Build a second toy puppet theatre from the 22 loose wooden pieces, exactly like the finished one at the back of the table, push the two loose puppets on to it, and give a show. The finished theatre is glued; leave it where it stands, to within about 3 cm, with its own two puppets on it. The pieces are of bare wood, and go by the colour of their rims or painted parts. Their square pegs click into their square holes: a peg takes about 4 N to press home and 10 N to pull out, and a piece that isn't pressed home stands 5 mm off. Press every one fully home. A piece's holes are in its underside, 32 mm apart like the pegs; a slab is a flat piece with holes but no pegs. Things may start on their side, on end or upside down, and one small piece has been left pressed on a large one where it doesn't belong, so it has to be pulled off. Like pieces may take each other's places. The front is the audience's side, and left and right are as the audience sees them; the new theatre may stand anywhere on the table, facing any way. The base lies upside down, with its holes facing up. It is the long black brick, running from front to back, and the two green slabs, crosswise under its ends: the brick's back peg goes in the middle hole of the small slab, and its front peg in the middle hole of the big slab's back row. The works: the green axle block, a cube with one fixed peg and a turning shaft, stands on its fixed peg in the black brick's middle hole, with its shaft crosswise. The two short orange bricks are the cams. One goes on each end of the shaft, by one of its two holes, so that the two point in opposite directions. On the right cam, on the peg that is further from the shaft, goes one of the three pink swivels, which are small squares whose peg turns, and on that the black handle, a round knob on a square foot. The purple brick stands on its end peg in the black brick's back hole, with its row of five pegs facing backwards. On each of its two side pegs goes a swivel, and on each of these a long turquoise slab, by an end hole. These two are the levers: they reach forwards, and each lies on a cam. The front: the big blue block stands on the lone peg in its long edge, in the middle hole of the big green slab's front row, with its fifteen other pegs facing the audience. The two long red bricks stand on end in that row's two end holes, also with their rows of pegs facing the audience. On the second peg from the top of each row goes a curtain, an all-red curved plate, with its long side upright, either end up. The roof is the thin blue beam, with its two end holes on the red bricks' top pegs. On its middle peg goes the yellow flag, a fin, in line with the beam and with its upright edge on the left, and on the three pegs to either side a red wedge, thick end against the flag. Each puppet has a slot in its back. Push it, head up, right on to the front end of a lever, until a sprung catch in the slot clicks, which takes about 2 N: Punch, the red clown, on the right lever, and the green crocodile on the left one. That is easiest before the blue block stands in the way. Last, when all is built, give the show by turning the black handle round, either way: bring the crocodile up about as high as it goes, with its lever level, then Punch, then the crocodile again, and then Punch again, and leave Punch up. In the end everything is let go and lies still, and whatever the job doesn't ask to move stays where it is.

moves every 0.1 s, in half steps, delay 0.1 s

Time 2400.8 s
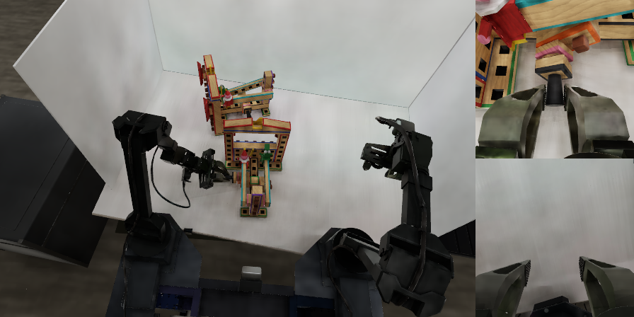C560 R602687345507598517408499539055 L491740365571570499500499400018

R502504501 L500518473495500503490
R501504504 L500514473495500503490
R503504503 L500514473
R500504502 L499514471495500503490
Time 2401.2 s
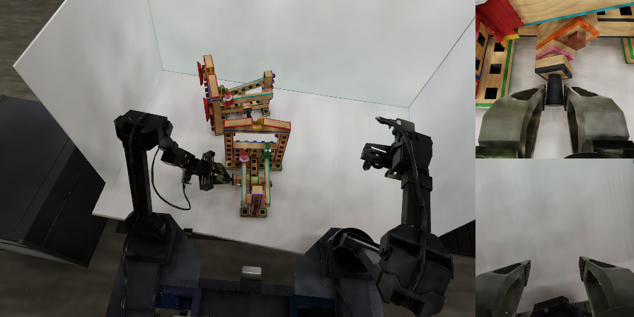C560 R602687345507598517408499539055 L491741364571570499500499400018

R502504501 L501514471
R502504501 L501514469494502501490
R502504501 L501514471494502501490
R503504503 L501514469494502501490
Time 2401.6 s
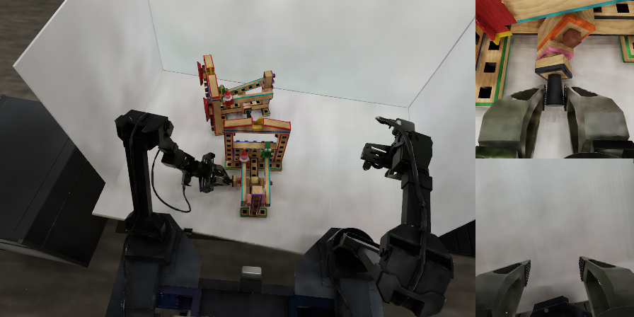C560 R602687345507598517408499539055 L491742362571571500500499400018

R502504501 L500512473
R500504502 L499506471
R502504501 L501502469497502503490
R501504504 L501502471
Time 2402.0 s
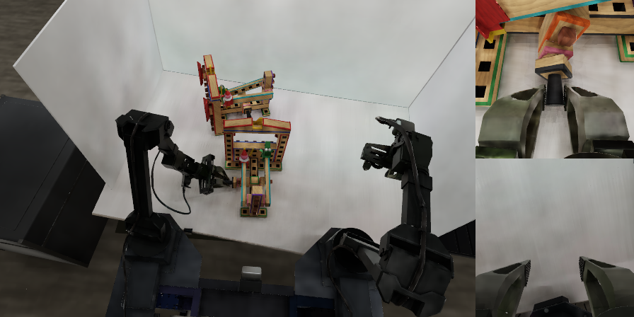C560 R602687345507598517408499539055 L491742361571570499500499400018

R502504501 L501502479
R502504501 L502502481
R503504503 L502500483
R502506501 L503500485
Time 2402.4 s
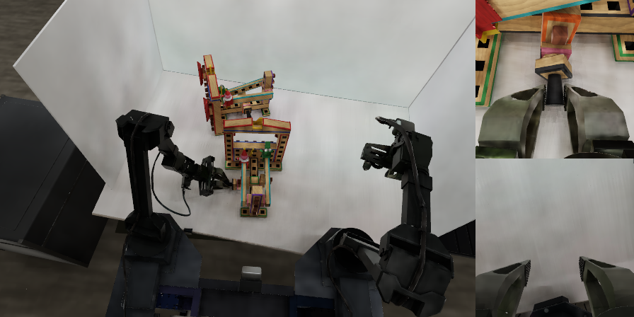C560 R602687345507598517408499539055 L491743359571571499500499400018

R502504501 L501500485
R502504501 L501500485
R502504501 L503500485
R502506500 L501502485
R502504501 L500502484
R502504501 L500502484
R502504501 L500502484
L503500485
L501502485
L503502485
R502502501 L501500485
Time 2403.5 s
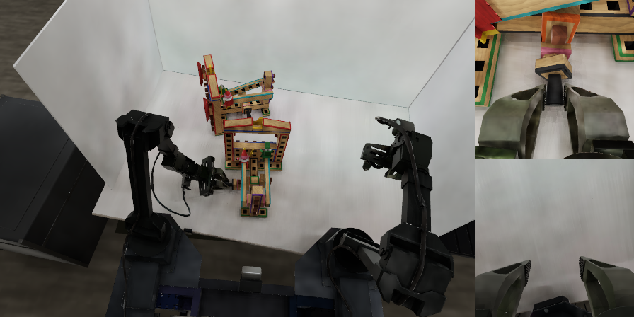C560 R602687345506598516408500539055 L491743359571571499500499400018

L501500485
L503502485
L501502485
L501502485
L501502485
L501500485
L500502484
L502502483
L501500487
L501500479498504500490
L502498473
L502496463
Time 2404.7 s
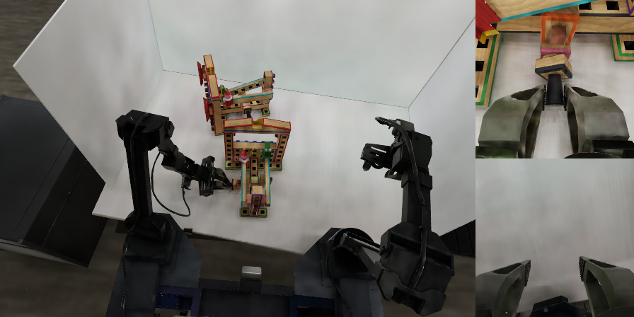C560 R602687345506599516408500539055 L491743359571571499500499400018

L502494456
L501494461
L502488463
L501480461
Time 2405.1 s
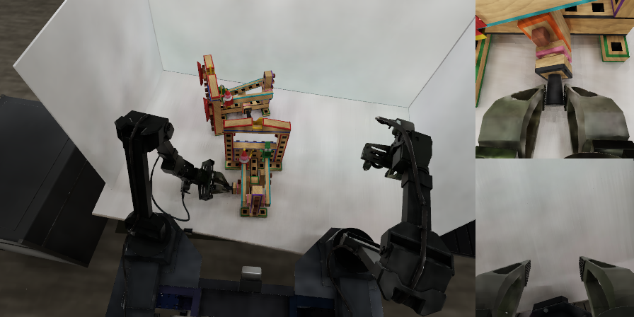C560 R602687345506599516408500539055 L491742355571571499500499400018

L501474459
L502468463
L501466471
L501466477
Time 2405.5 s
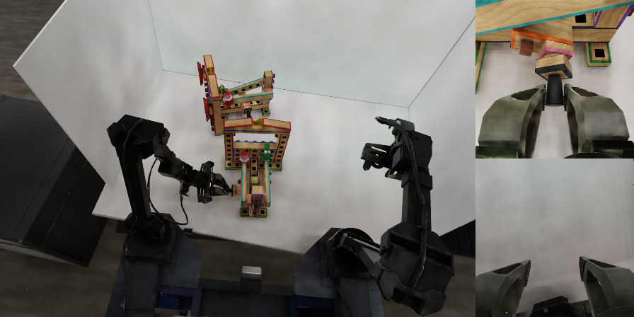C560 R602687345506599516408500539055 L491737351571571499499499400018

L501464494
L501464506
L500468516500502500490
L501470522
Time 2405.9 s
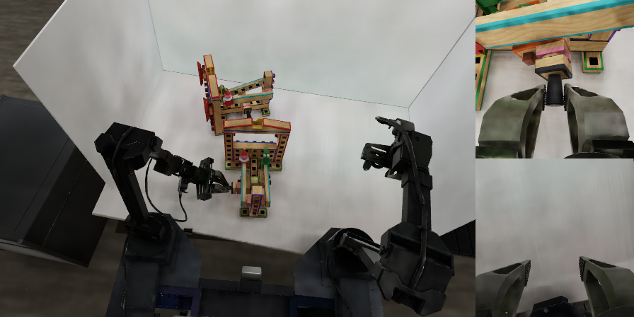C560 R602687345506599516408500539055 L491731351570571498499498400018

L501476529
L499484533
L502490524
L503494532
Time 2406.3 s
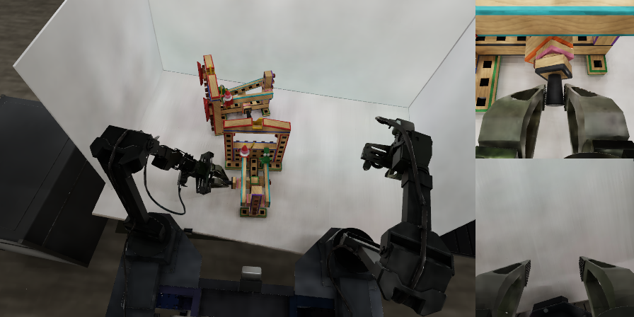C560 R602687345506599516408500539055 L491727355570571497497498400018

L502502534498496500490
L502504528
L502512526
L500518527
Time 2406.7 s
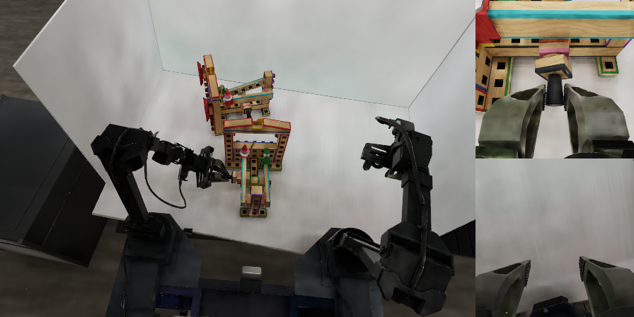C560 R602687345506599516408500539055 L491727360571571498498499400018

L499518521
L502522516
L502526518
L503524512
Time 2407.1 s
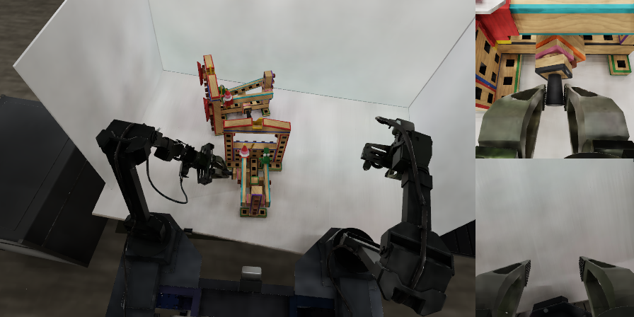C560 R602687345506599516408500539055 L491729364571571498499499400018

L502530508
L502532508
L499530506
L501530496
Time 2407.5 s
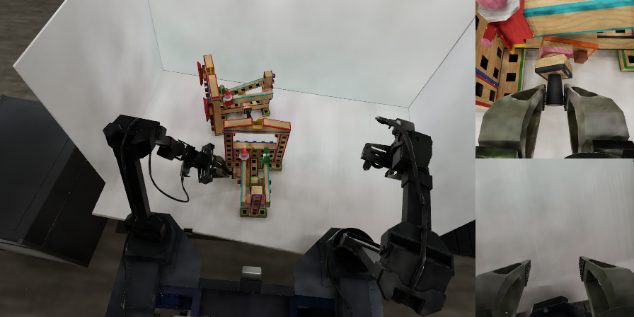C560 R602687345507599516408500539055 L491733366570571498499498400018

L500532490
L502528489
L500528482
L500528475
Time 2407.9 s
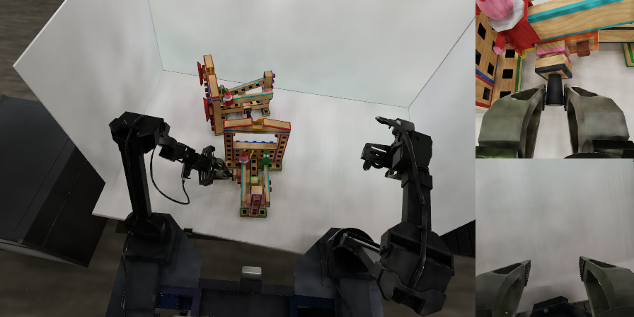C560 R602687345507599516408500539055 L491737366571571498498500400018

L501530467494500501490
L501530461492500502490
L502528454492502502490
L503522458494502501490
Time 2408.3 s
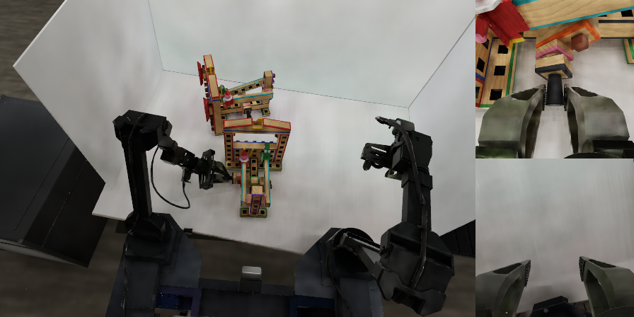C560 R602687345507599516408500539055 L491741364571570499499500400018

L502518456495502503490
L502514448495502503490
L502514454495502503490
L502504456
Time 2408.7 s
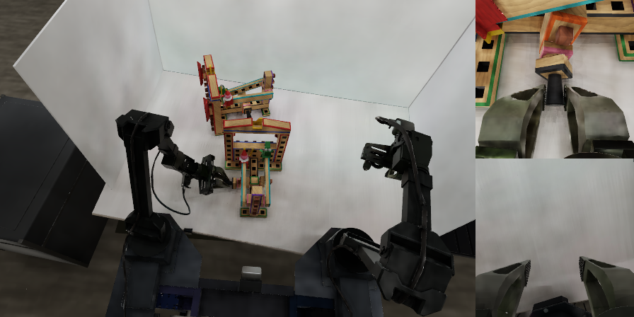C560 R602687345507599516408500539055 L491743360571571499500499400018

L502494454498502500490
L501494461
L501488461
L500484457
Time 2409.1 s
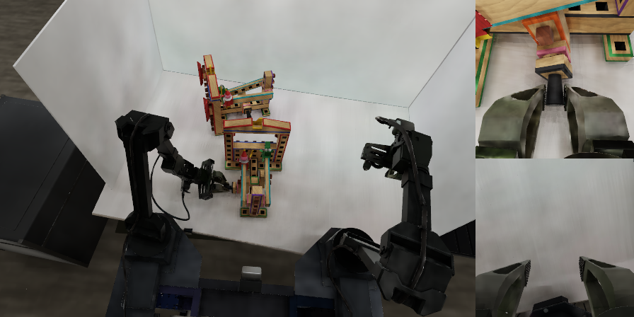C560 R602687345507599516408500539055 L491742356571571499500499400018

L501474459
L501470461
L501468471
L503464477
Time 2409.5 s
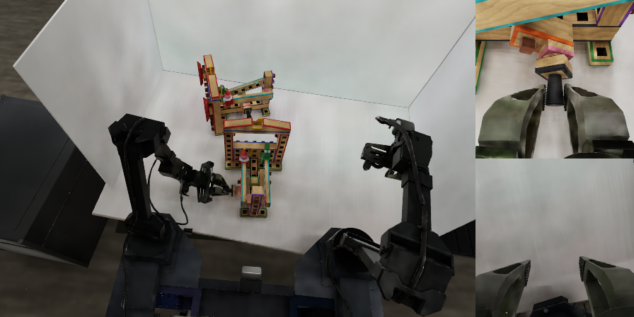C560 R602687345507598516408500539055 L491738351571571499499499400018

L502464491
L501464504
L501466514
L501468520500500500490
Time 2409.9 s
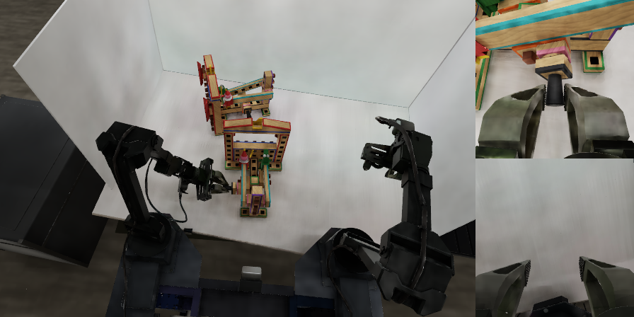C560 R602687345507598516408500539055 L491731351570571498499498400018

L503476520
L500486518
L502488516
L501490514
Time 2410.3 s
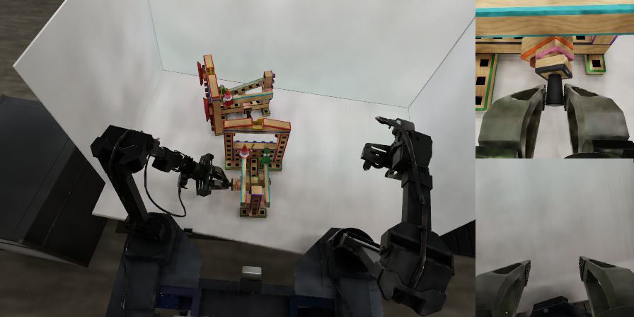C560 R602687345507598516408500539055 L491728353570571497498498400018

L502488518
L502490518
L502490518
L502492516
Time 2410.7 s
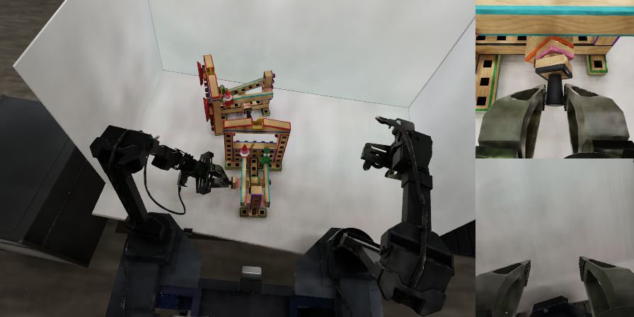C560 R602687345507598516408500539055 L491728355570571497497498400018

L502496516
L502500516
L502502516498498499490
L502504516
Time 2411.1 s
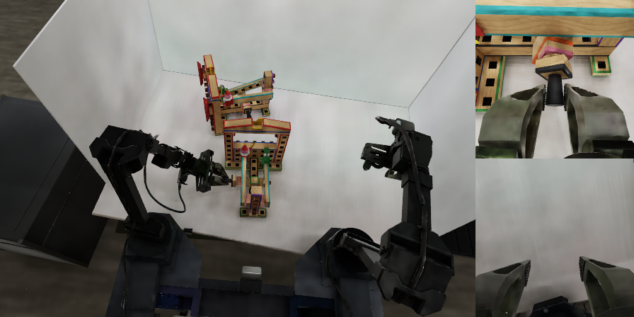C560 R602687345507598516408500539055 L491727356570571497497499400018

L502506510
L503504503
L500506500
L500506502
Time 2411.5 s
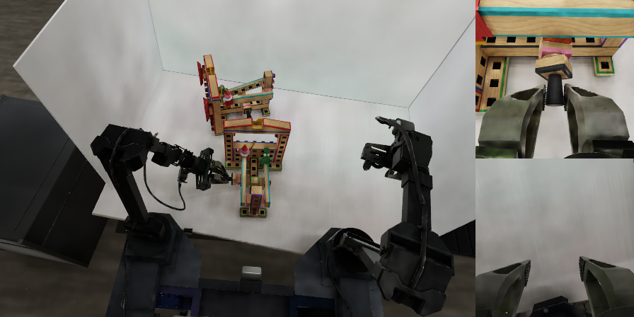C560 R602687345507598516408500539055 L491727358571570497497499400018

L500506502
L502504501
L502506501
L502506501
L500504502
L502504501
L501504504
L501506504
L503506503
L501504506
L501506506
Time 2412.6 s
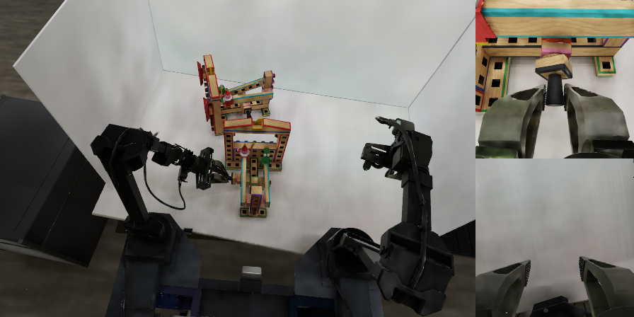C560 R602687345507599516408500539055 L491727358571570497497499400018

L501506506
L501506504
L500506500
L502504501
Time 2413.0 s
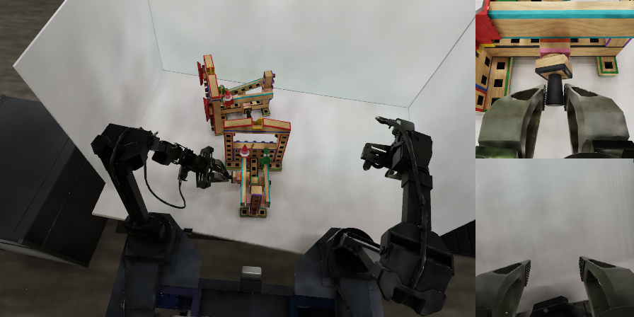C560 R602687345507599516408500539055 L491727359571570497497499400018

L502506500
L500506500
L500506500
L500506502
L501506498496496501490
L502506500
L500506500
L502504500
L502504500
L501506498
L502506500
L502504500
L501506498
L500506498
L501504498
L501506498
L502506500
L501504498
L502504500
L502506500
L502504500
L501506498
L500506500496496501525
L502506500496496501525
L501504498496498501519
L501506498
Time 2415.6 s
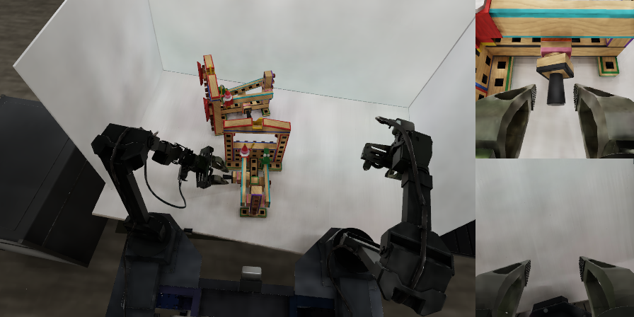C560 R602687345507599516408500539055 L491727359571571498498499400040

L501506498
L501504498
L501504498
L502504500
L501504498
L485486499
L472468502500500500500
L462458513513506501500
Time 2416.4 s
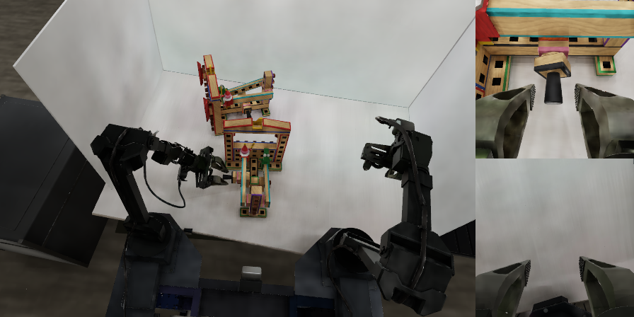C560 R602687345507599516408500539055 L490726359571571496497497400041

L460458513519514504500
L464464513526524504500
L465470510528528506500
L464472513529530510500
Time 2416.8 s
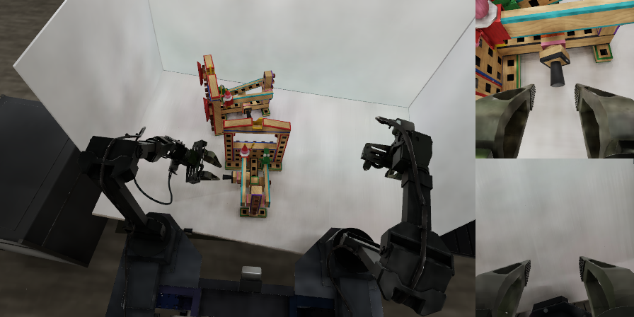C560 R602687345507599516408500539055 L483719360569572497487509401041

L462474511529530512500
L460474511530530514500
L458474512530530514500
L462478511526524513500
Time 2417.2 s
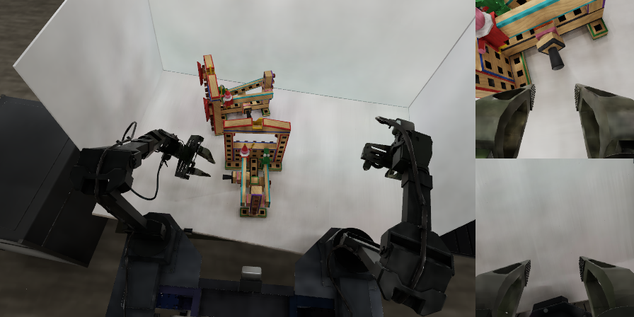C560 R602687345507599516408500539055 L476714362564577498467525409041

L465482510521520511500
L468482512519518510500
L478486509514512507500
L478488509512512507500
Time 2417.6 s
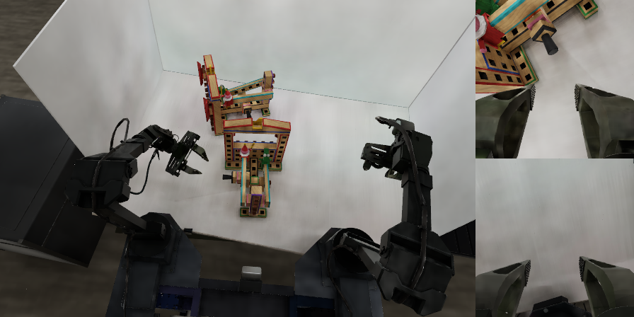C560 R602687345507599516408500539055 L470711363558581500453533418041

L475486508514514509500
L470486511517516510500
L472486513514512509500
L472486513512512509500
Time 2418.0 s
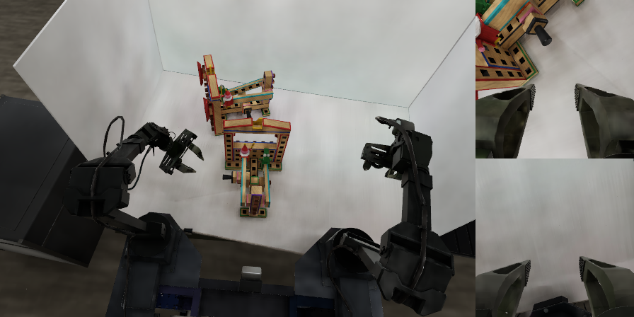C560 R602687345506599516408500539055 L466709363554584501445536425041

L469486509513514511500
L469484509515516513500
L472486511515512511500
L470486511513512511500
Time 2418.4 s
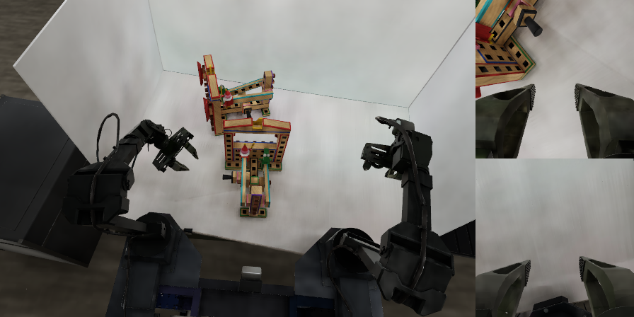C560 R602687345506599516408500539055 L461707364548587503436538433041

L467484510513512511500
L467484510513512513500
L465484510513512513500
L477490507508508508500
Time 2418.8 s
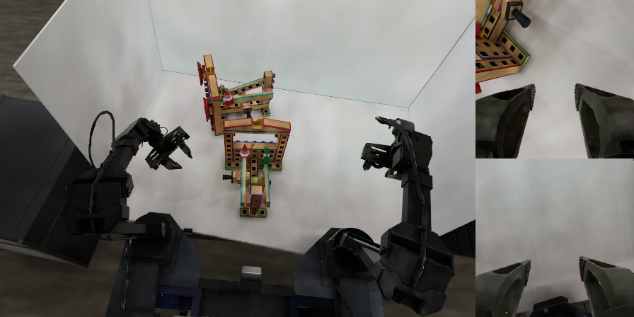C560 R602687345506598516408500539055 L456705364542591505428537441041

L478488509508508508500
L473486508511510512500
L469484507511512514500
L465484510511512514500
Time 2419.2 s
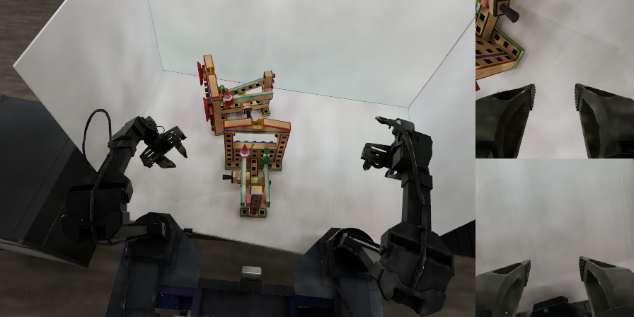C560 R602687345506598516408500539055 L451703364537593507422535448041

L472486511509508510500
L472484511509508510500
L471482509511508512500
L467482508509510514500
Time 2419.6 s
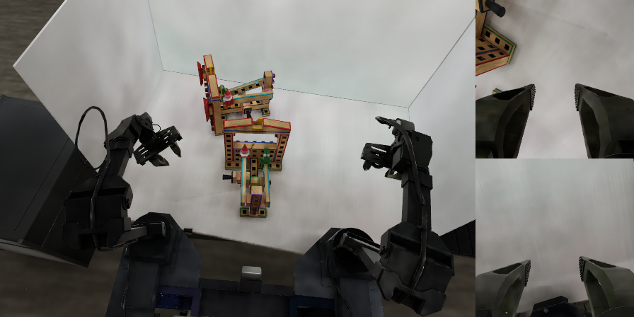C560 R602687345506599516408500539055 L447701364531595509417532455041

L465482508509510514500
L469484507509508512500
L469482509509508512500
L469480507509508514500
